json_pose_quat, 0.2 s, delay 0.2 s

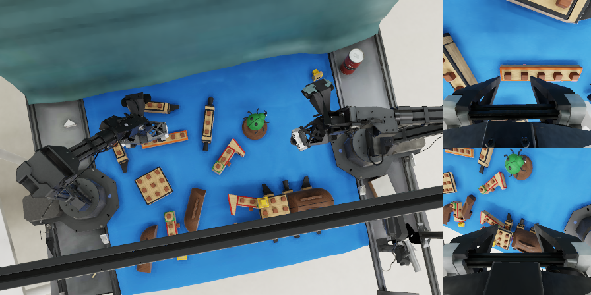R 24 -225 273, 6 33 -94, 23 -92 -31, 66. L 161 238 43, 0 1 -100, 3 -100 -1, 54. Camera -193 47 1399, 20 -3 -98, -18 -98 0
{"right": {"position": [0.024, -0.225, 0.273], "rotation": [0.163, -0.979, -0.109, -0.049], "gripper": 0.066}, "left": {"position": [0.161, 0.238, 0.043], "rotation": [0.003, -1.000, -0.014, 0.001], "gripper": 0.054}}

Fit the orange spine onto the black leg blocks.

{"right": {"position": [0.023, -0.222, 0.265], "rotation": [0.148, -0.982, -0.111, -0.042]}, "left": {"position": [0.157, 0.240, 0.041], "rotation": [0.005, -1.000, -0.013, 0.002], "gripper": 0.055}}
